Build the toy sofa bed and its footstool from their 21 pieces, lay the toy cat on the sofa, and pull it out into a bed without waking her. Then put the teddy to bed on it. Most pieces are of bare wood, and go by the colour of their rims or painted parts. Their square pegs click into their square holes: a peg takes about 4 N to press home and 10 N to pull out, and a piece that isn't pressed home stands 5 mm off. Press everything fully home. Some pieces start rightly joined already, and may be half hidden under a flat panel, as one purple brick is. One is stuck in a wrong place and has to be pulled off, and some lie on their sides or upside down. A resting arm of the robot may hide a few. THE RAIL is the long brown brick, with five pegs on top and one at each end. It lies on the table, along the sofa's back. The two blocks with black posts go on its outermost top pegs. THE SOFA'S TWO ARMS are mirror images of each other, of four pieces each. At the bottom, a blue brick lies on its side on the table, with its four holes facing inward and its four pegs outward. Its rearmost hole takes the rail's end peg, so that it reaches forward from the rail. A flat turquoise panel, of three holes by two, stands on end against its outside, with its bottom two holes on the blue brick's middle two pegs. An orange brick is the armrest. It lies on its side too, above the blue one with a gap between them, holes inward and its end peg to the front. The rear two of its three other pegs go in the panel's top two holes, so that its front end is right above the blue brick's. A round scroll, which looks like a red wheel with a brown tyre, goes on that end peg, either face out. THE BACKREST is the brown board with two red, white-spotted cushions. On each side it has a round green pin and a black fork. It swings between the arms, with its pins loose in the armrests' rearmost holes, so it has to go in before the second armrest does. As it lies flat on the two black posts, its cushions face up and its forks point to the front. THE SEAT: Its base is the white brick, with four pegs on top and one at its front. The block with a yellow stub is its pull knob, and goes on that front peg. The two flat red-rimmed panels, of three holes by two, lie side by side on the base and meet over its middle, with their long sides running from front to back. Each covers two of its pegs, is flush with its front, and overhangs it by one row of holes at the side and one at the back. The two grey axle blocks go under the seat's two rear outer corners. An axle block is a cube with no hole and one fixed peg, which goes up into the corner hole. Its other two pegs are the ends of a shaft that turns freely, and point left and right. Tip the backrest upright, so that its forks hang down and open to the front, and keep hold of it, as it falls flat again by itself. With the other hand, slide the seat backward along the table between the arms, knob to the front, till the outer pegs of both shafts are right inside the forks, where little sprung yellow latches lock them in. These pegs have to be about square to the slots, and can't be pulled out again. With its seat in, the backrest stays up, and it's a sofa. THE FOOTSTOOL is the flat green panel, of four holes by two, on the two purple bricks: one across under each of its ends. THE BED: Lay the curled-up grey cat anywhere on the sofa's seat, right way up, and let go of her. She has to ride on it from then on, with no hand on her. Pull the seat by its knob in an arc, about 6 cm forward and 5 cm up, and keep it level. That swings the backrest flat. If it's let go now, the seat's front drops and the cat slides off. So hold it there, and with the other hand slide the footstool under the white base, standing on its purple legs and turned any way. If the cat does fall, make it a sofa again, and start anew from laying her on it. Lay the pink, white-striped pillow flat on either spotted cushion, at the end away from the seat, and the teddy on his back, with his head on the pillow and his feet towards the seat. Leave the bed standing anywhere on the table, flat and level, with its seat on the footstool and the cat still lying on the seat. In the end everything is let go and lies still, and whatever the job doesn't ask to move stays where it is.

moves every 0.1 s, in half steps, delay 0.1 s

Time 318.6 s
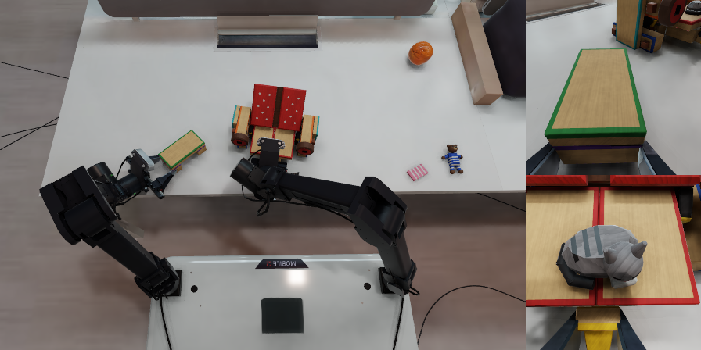C569 R509722346510572569599499486031 L435723347571531563566502425063

R499478480 L567490462504536489490
R501478482 L570488462502538490490
R501476482496500501490 L573488459502538490490
R500474484 L577490461501536492490
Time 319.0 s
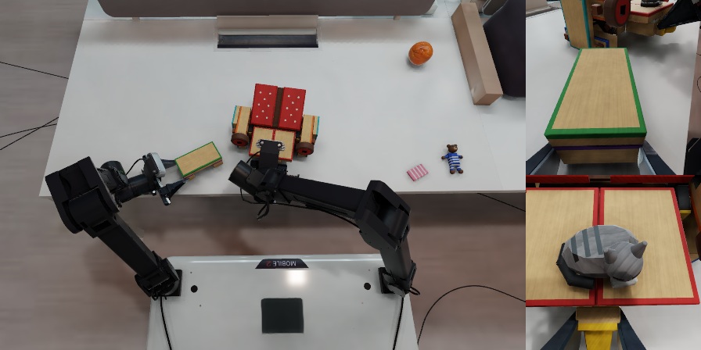C569 R508718343510572568599499486031 L447723340585529545546502411063

R500476487 L570494466501530492490
R501480492496500501490 L552494479502522493490
R501480492 L542496492499510493490
R501478492 L538498500498504494490
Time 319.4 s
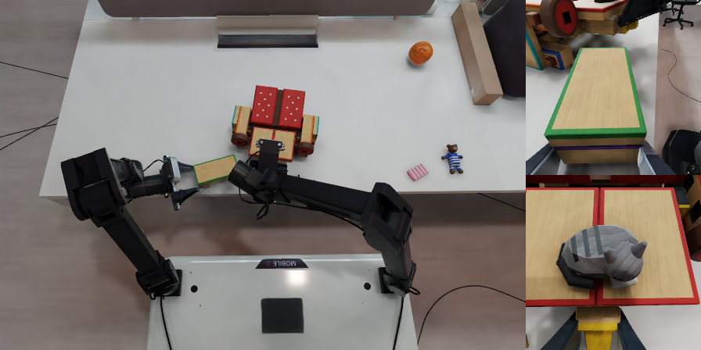C569 R508715342510574567599499486031 L459724335592528528528503404063

R501482494 L527498504
R501484494 L518496506
R501484494497500503490 L518496503
R500486497 L521496504
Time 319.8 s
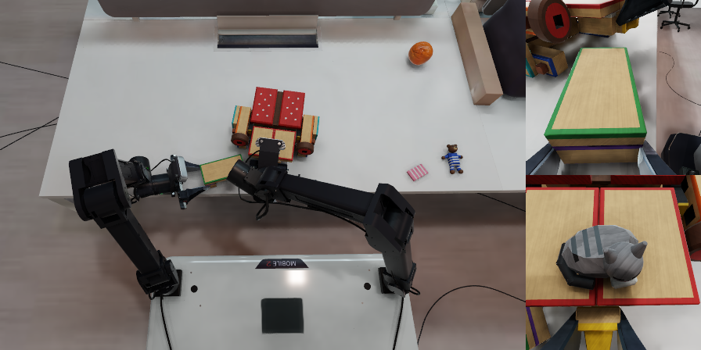C569 R508713341510574566599499486031 L464724336593527527527502404063

R500490497 L520498502499500496490
R500494497 L518498503
R500494497 L518498503
R500494497 L514498502
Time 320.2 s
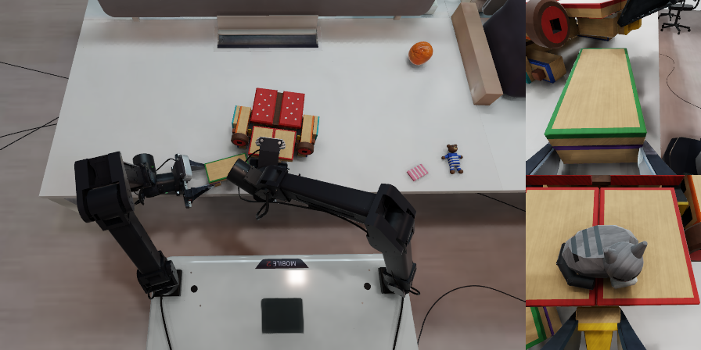C569 R508712341510575566599499486031 L467724337593525527528502404063

R502496499 L511500501
R500496500 L514500502
L513500500
L507500499
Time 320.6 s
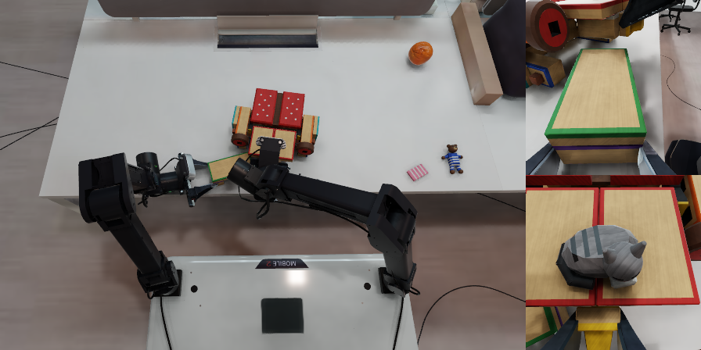C569 R508712340509575565599500486031 L469724337593525527528502404063

hold
hold
hold
hold
